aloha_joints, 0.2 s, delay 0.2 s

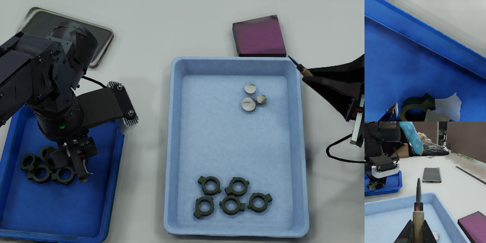R joints -4 125 62 63 -76 -1, 461 -175 119, 32 95 -1, 95 -32 -4, 10. L joints -18 124 98 -62 -1 49, 398 169 18, -2 1 -100, -92 -39 1, 34. Camera 12 -18 860, 46 3 -89, 0 -100 -3
[-0.313, 2.167, 1.718, -1.074, -0.012, 0.862, 0.36, -0.077, 2.184, 1.087, 1.092, -1.333, -0.019, 0.11]

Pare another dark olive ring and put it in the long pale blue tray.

[-0.313, 2.167, 1.712, -1.066, -0.012, 0.862, 0.00, -0.077, 2.184, 1.087, 1.092, -1.333, -0.019, 0.00]
